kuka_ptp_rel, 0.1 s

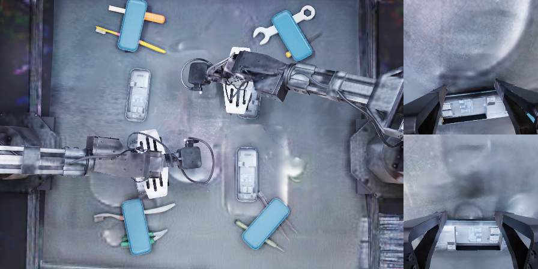R joints -24 23 11 0 55 -18, 168 -86 13, 1 0 -100, 99 -11 1, 63. L joints -3 13 27 0 49 -15, -23 114 14, 0 1 -100, -98 -19 0, 63. Camera -5 -17 858, 7 2 -100, 1 -100 -2

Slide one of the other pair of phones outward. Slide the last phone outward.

R: PTP_REL {A1 -0.28, A2 -0.60, A3 -0.61, A4 0.17, A5 1.30, A6 0.10}
L: PTP_REL {A1 -0.21, A2 -0.59, A3 -0.84, A4 -0.01, A5 1.52, A6 0.26}
L: GRIP(63.0)
